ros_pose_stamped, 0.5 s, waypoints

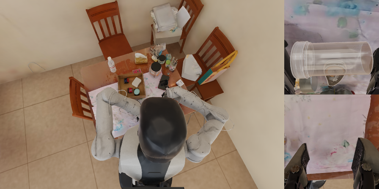R 425 -164 131, 26 7 -96, 29 -96 1, 65. L 239 33 16, -3 -2 -100, -41 91 0, 105. Camera 35 58 1255, 33 -1 -94, 1 -100 1
right_pose: {position: {x: 0.4252, y: -0.1643, z: 0.1308}, orientation: {x: -0.980, y: -0.145, z: -0.136, w: 0.018}}
right_gripper: {position: 0.0654}
left_pose: {position: {x: 0.2394, y: 0.0332, z: 0.0160}, orientation: {x: 0.208, y: -0.978, z: 0.006, w: 0.016}}
left_gripper: {position: 0.1055}

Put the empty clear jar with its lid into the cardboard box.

right_pose: {position: {x: 0.4251, y: -0.1644, z: 0.1308}, orientation: {x: -0.980, y: -0.145, z: -0.137, w: 0.017}}
right_gripper: {position: 0.0662}
left_pose: {position: {x: 0.2422, y: 0.0375, z: 0.0765}, orientation: {x: 0.229, y: -0.973, z: 0.006, w: 0.018}}
left_gripper: {position: 0.0644}
